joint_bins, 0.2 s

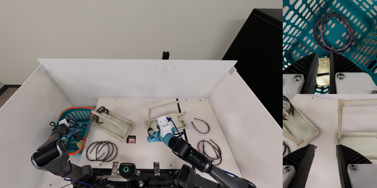R joints 54 53 -56 -23 58 40, 217 -119 269, 63 33 -70, 39 -92 -9, 39. L joints 34 95 -47 -3 26 -2, 276 482 23, 29 19 -94, 63 -77 4, 19. Camera -61 -38 923, 64 0 -77, 1 -100 1

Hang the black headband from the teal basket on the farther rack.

115 132 123 125 128 146 106 131 138 117 118 131 168 50
